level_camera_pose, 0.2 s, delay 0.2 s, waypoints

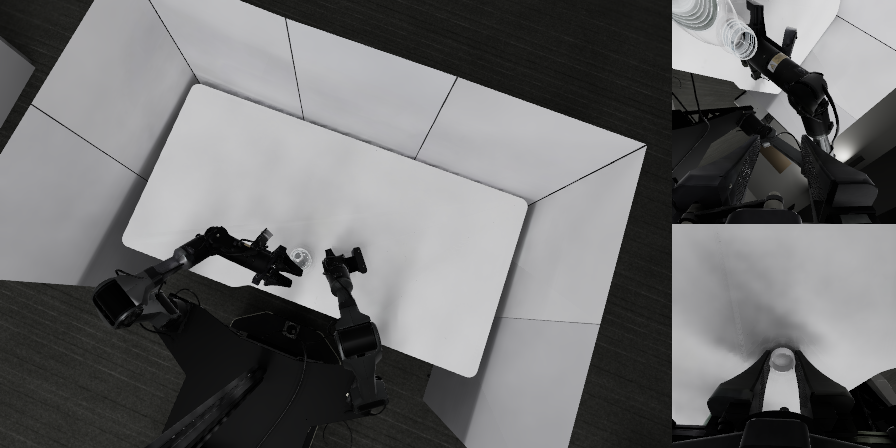R 1 1432 95, 1 100 -2, 32 -2 -95, 30. L -114 1184 71, 84 37 -38, 52 -72 45, 50. Camera 1446, 0 98 18, 100 0 0
R500858274501600498532498405030 L471796268584537462552428545050

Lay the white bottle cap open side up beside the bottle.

R501859273501600498530498405056 L472796268584537461553428545050
